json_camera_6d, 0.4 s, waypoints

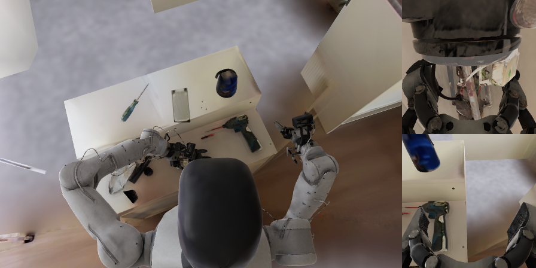R 362 -69 1055, -27 -79 54, 96 -28 7, 120. L -74 121 1249, 59 36 72, -21 93 -29, 95. Camera 1243, -1 -32 -95
{"right": {"position": [0.362, -0.069, 1.055], "rotation": [-0.102, -0.538, -0.837, 0.956, -0.284, 0.066], "gripper": 0.120}, "left": {"position": [-0.074, 0.121, 1.249], "rotation": [0.780, -0.023, -0.626, -0.208, 0.933, -0.293], "gripper": 0.095}}

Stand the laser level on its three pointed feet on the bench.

{"right": {"position": [0.362, -0.069, 1.055], "rotation": [-0.102, -0.538, -0.837, 0.956, -0.284, 0.066], "gripper": 0.118}, "left": {"position": [-0.076, 0.121, 1.249], "rotation": [0.783, -0.020, -0.622, -0.209, 0.933, -0.293], "gripper": 0.089}}
